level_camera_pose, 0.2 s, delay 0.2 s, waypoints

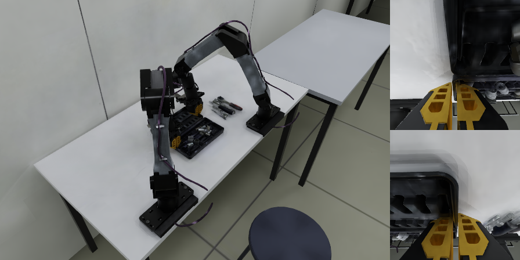R 10 835 1032, 25 94 -22, 67 -1 74, 4. L -82 830 815, 25 94 -22, 67 -1 74, 4. Camera 854, 0 67 74, 100 0 0
R502709508525594478567499574004 L479707454525594478567499574004

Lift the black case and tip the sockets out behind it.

R503703508527593477568498573000 L480701453528593474568500574000
